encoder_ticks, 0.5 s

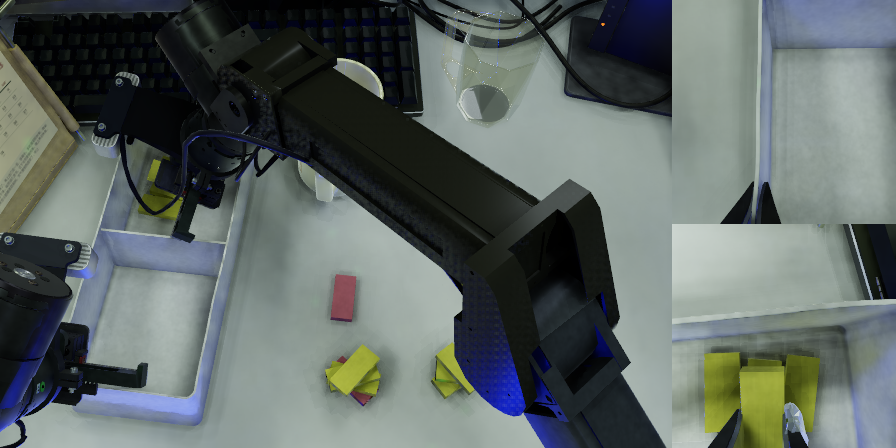R joints 40 148 136 -48 -10 -36, 447 113 40, 23 44 -87, 97 -22 14, 19. L joints -32 66 33 -21 -16 -19, 260 189 60, 56 -8 -83, -14 -99 0, 2. Camera -5 -5 711, 51 -4 -86, -1 -100 4
2505,3728,3595,1497,1934,1635,19,1680,2803,2420,1806,1870,1827,2

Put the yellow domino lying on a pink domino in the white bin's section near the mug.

2505,3728,3594,1503,1935,1637,10,1680,2803,2420,1806,1870,1827,0
